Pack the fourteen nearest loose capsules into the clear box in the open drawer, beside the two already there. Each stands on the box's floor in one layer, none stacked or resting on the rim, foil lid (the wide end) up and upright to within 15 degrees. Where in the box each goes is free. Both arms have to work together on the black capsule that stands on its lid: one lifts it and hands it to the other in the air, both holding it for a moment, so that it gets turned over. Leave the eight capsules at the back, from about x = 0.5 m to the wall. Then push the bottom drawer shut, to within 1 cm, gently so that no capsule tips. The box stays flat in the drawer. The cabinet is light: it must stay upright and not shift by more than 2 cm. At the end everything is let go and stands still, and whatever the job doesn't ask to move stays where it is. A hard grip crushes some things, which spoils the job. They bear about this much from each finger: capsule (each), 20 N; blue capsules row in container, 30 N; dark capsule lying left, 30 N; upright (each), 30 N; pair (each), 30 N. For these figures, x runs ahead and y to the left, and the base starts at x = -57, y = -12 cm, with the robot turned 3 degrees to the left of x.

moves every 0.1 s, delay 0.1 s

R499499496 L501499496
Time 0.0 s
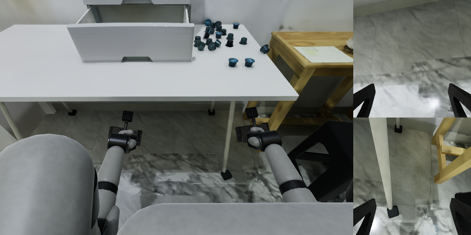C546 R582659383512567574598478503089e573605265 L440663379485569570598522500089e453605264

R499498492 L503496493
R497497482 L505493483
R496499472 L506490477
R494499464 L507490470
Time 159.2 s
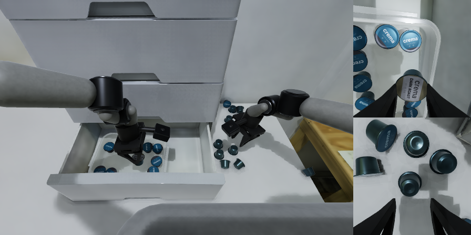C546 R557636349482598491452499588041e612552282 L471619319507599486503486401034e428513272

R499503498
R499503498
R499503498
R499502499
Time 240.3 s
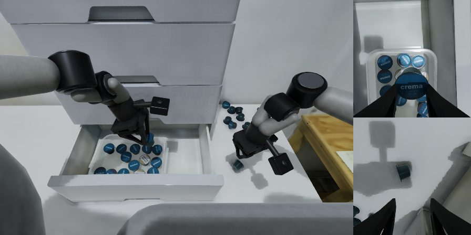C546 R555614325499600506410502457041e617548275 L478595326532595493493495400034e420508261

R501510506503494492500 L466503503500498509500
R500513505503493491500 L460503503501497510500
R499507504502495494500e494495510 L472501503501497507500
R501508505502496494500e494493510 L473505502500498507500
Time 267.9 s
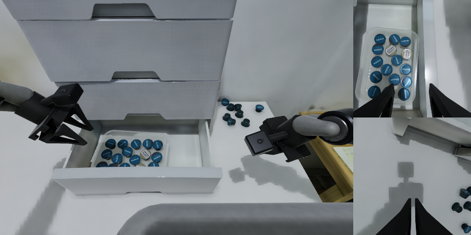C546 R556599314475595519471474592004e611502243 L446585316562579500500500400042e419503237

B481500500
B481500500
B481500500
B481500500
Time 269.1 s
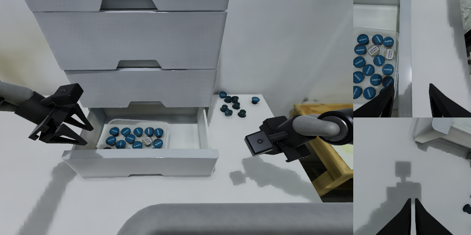C546 R556601315475595519471474592004e611504244 L446586318562579500500500400042e419505238

B481500500
B481500500
B481500500
B481500500
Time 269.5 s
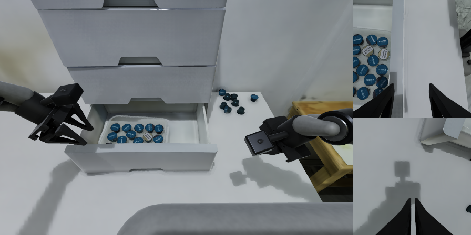C546 R554602314475595519470474592004e609505244 L444588316562579500500500400042e417506236

B481500500
B480500500
B480500500
B480500500
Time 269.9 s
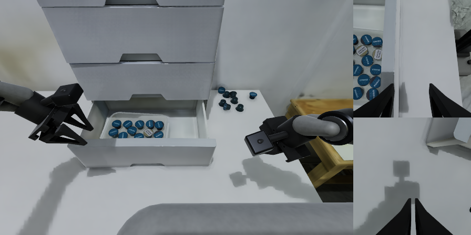C546 R555600312475595519471474592004e610503242 L445586315562579500500500400042e418504236

B481500500
B481500500
B486500500
B491500500
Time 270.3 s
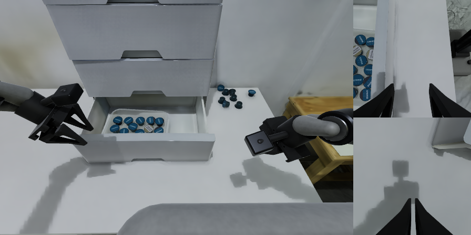C546 R555601317475595519469474591004e611504248 L445587317562579501502500400042e419505238

hold
hold
hold
hold
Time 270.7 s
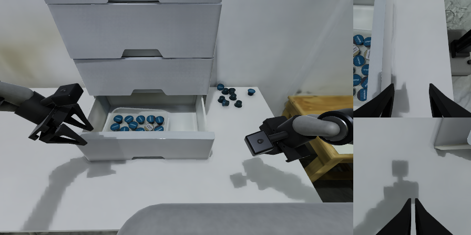C546 R555603315475595519471474592004e610506245 L445588317562579500500500400042e418507238

R497500501501499500500
R493502501503499500500
R484506502507497500500
R475510501509496500500
R467514501510494500500
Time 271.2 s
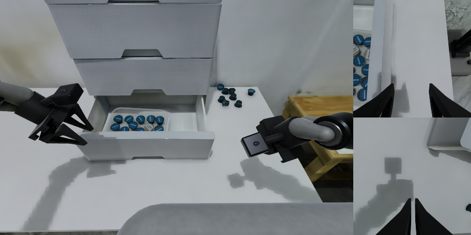C546 R551604317475593528469465588004e610507249 L445588317562579500500500400042e418507238

R464515502512494500500
R470512500509495500500
R469512498509494500500
R467513502512494500500
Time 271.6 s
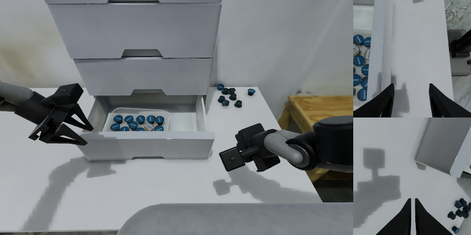C546 R540609320474587543463450578004e608512263 L445588317562579500500500400042e418507238

R467514498509494501500e487517542
R466514498509494501500e484522542
R467513503512494500500
R469513501510494500500
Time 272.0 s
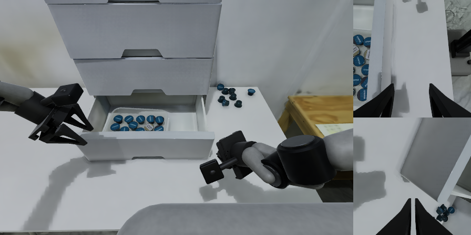C546 R527614321470578555457438566004e603521279 L445588317562579500500500400042e418507238

R468512500510494501500
R466513503513494501500
R468513501511495501500
R467512500510495501500e482544518
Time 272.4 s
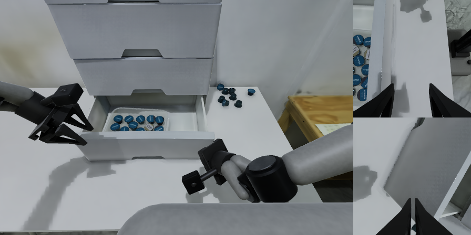C546 R517619322466569564454429553004e596533290 L445588317562579500500500400042e418507238

R465512503512494500500e479547515
R470515500509496500500
R468512501510496501500
R466511505512495501500
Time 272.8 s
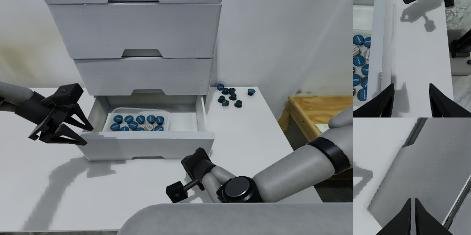C546 R505624324461556573450421535004e587550296 L445588317562579500500500400042e418507238

R475506502508496501500
R482504502505497501500e493518499
R485504507506497500500e495518497
R492507508
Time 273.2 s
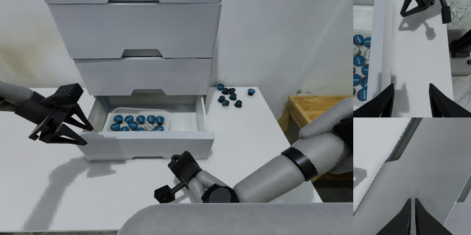C546 R497627326457547577449417522004e581557298 L445588317562579500500500400042e418507238

R493501509
R495498507
R498499505
R499499506
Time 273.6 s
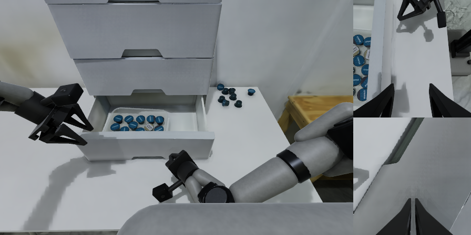C546 R495627328456547576449417522004e581560297 L445588317562579500500500400042e418507238

R499498508e504503497
R500498512e505502497
R502500512
R502501512
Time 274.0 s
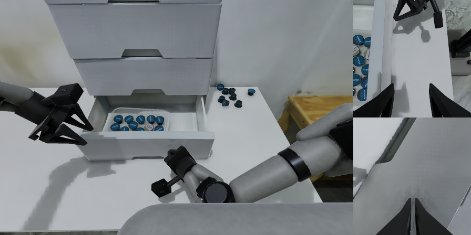C546 R494626332455546577449416520004e582560297 L445588317562579500500500400042e418507238

R502500514
R502500515
R503499517
R503498523
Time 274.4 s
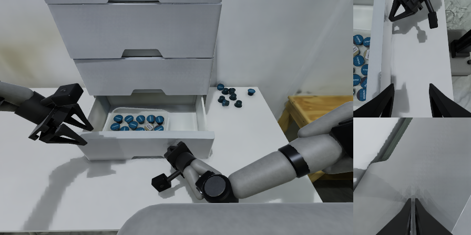C546 R493626335455547576449416521004e582559297 L445588317562579500500500400042e418507238

R503497528
R504497530
R504497530
R504497530
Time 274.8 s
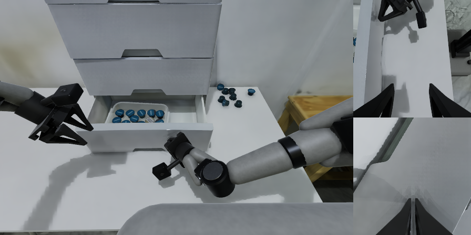C546 R493625345454547576449416521004e582557298 L445588317562579500500500400042e418507238

R504497530
R504497529
R504497530
R504497530
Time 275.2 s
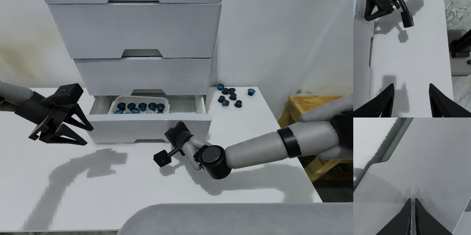C546 R493624355454546576449416521004e582556299 L445588317562579500500500400042e418507238

R504497530
R504497530
R504497530
R504497528
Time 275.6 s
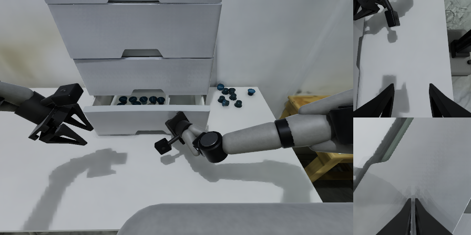C546 R493623365454546576449416520004e580555300 L445588317562579500500500400042e418507238

R504498525
R503498518
R504499516
R504499515
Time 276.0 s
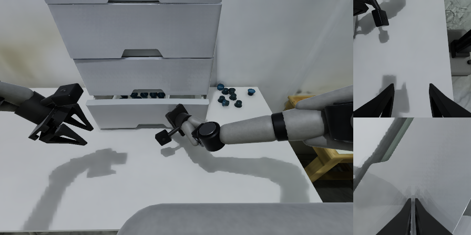C546 R493623372454546576449416520004e578555301 L445588317562579500500500400042e418507238

R504499514
R503499512
R503499512
R504499511
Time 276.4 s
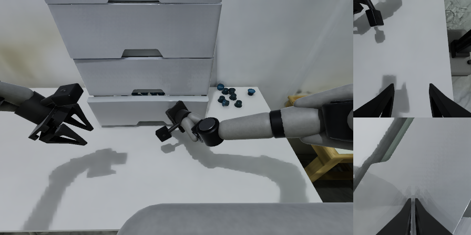C546 R493622376454546576449417520004e577555302 L445588317562579500500500400042e418507238

R504499510
R503499510
R504499510
R504499508
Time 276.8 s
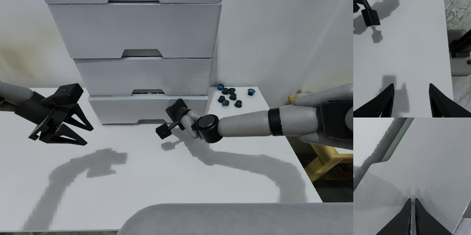C546 R493622378454546576449417520004e577555302 L445588317562579500500500400042e418507238

R503499506
R504500505
R504500505
R504500504
R504500504
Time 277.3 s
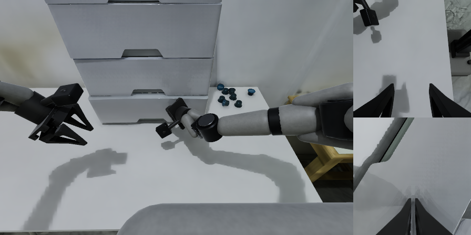C546 R493622379455547576449417521004e576555303 L445588317562579500500500400042e418507238

R503499504
R503500503
R503499502
R502499501
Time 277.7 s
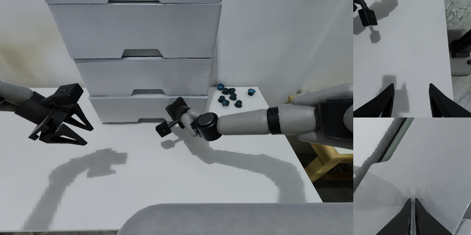C546 R493622380455547576449417521004e576555303 L445588317562579500500500400042e418507238

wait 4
R502498497
R503497494
R505494484
R505490476
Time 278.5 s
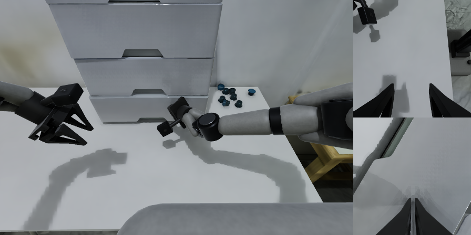C546 R497621379458547578449417523004e578554302 L445588317562579500500500400042e418507238

R503489467500498501517
R502489467500498501517
R502490472500497501511
R500490478501497501520
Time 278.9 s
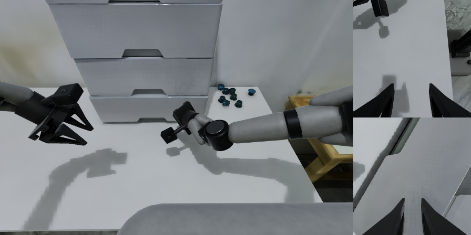C546 R500618368458548577449417524020e584550300 L445588317562579500500500400042e418507238

R499490481501498501518
R496492482500497501510
R495493484500497501500
R497494486
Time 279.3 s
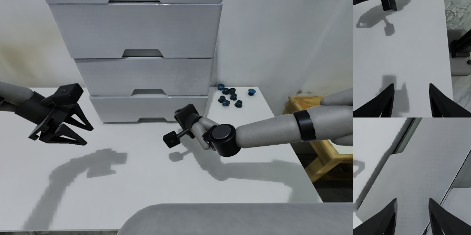C546 R502616364459548578449417524038e587548298 L445588317562579500500500400042e418507238

R495495487
R494495487501497501507
R495495487501497501507
R494495486500497502500
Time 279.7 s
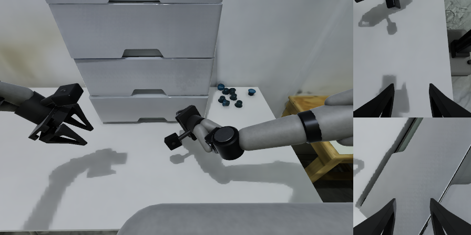C546 R503616361459548578449418524043e588547297 L445588317562579500500500400042e418507238

R494494490501497502500
R493495492501497501500
R493496493
R492496493500497501500
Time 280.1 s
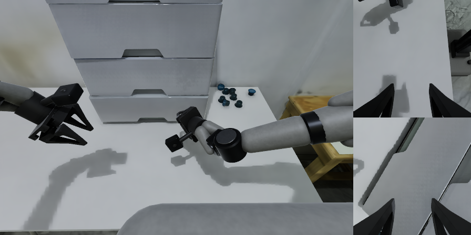C546 R504615360459548578449417524043e589546297 L445588317562579500500500400042e418507238

R492496493500497501500
R492497493500497501500
R494498495
R495498497
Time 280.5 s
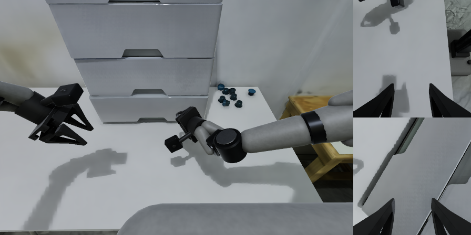C546 R503615359458548577449417523043e589546297 L445588317562579500500500400042e418507238

R496497498
R497497499
R498498499
hold
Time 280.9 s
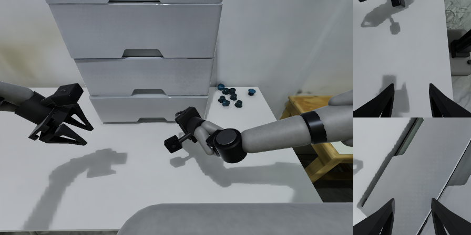C546 R503615359458548577449417523043e589546297 L445588317562579500500500400042e418507238

hold
hold
hold
hold
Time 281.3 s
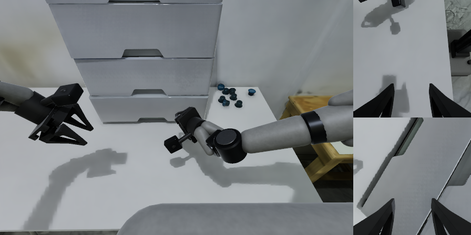C546 R502615359457547577449417523043e589546297 L445588317562579500500500400042e418507238

hold
hold
hold
hold
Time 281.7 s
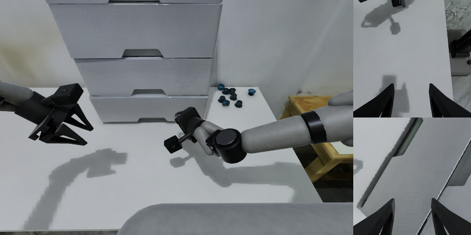C546 R502615358457547577449417523043e589546297 L445588317562579500500500400042e418507238

hold
hold
hold
hold
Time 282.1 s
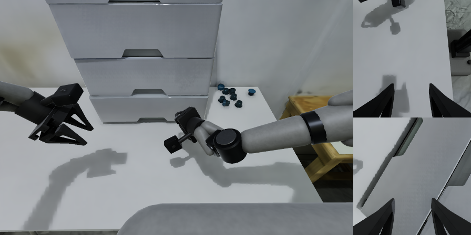C546 R502615358457547577449417523043e589546297 L445588317562579500500500400042e418507238

done
